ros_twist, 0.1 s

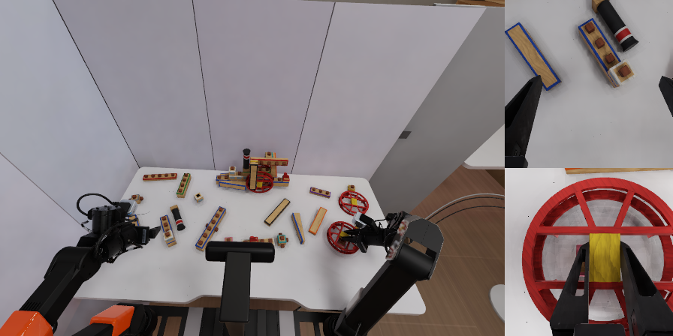R 289 -393 49, 37 60 -71, 84 -55 -3, 24. L 225 327 175, 69 -1 -72, -3 -100 -1, 97. Camera -100 -13 808, 70 -1 -72, 3 -100 4

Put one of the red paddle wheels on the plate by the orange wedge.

right_twist: {linear: {x: -0.033, y: 0.026, z: -0.002}, angular: {x: 0.01, y: 0.04, z: -0.03}}
right_gripper: {position: 0.000}
left_twist: {linear: {x: 0.000, y: 0.000, z: 0.000}, angular: {x: 0.00, y: 0.00, z: 0.00}}
left_gripper: {position: 0.097}
